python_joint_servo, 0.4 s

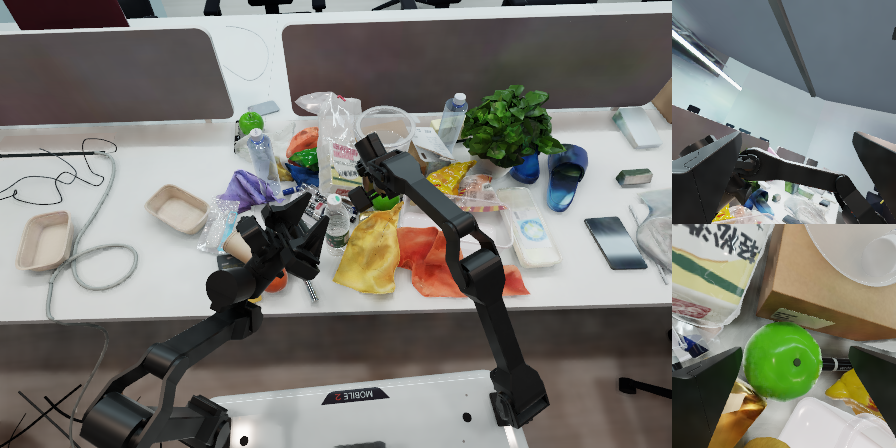R joints 25 139 130 -55 19 -4, 543 -119 87, 52 -12 -84, 32 -89 32, 84. L joints -30 82 35 82 22 -40, 301 62 350, 48 -71 52, -87 -31 37, 85. Camera -80 45 876, 55 -3 -83, -8 -100 -2
right.servo_j([0.438, 2.417, 2.270, -0.955, 0.339, -0.070])
right.gripper.move(0.084)
left.servo_j([-0.518, 1.439, 0.615, 1.423, 0.391, -0.701])
left.gripper.move(0.085)

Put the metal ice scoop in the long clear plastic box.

right.servo_j([0.447, 2.210, 2.190, -1.056, 0.302, 0.032])
left.servo_j([-0.353, 1.354, 0.656, 1.421, 0.385, -0.703])
